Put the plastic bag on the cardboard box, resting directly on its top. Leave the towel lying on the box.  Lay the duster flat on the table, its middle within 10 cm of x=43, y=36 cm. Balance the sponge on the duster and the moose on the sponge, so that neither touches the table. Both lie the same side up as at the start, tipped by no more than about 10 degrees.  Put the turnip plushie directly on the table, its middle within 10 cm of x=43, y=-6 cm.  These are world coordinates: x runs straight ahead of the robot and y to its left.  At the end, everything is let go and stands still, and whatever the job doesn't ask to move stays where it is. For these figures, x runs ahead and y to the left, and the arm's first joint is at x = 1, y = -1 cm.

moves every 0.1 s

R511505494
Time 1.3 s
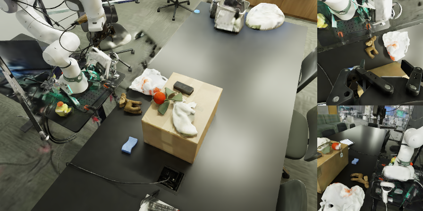C553 R421701507503599513568489573088e308646541

R521510487
R533515480499498500500
R540518475499496501500
R540517474499495501500
R542516471498493502500
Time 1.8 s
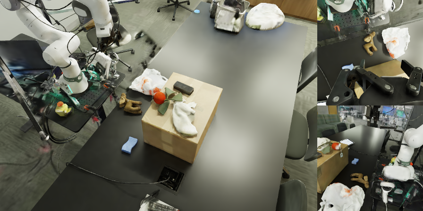C553 R431707503503599513566488574088e317641537

R542515470497492501500
R542515469496491501500
R543516468496491501500
R544516468496491501500
R544516469497491501500
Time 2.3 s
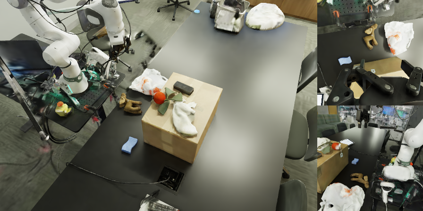C553 R446713494501599511559491580088e332634529

R544516469497491501500
R544516469496491501500
R544516469496491501500
R544517469496490501500
R545517469496490501500
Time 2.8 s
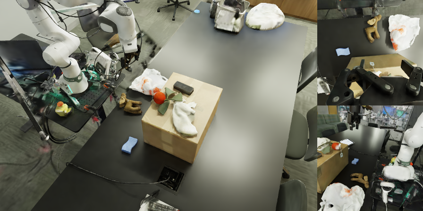C553 R460719485500600508550493586088e348631521

R545517469496490501500
R545517469496491500500
R545518469497490500500
R545518469497490500500
R545519469497491500500
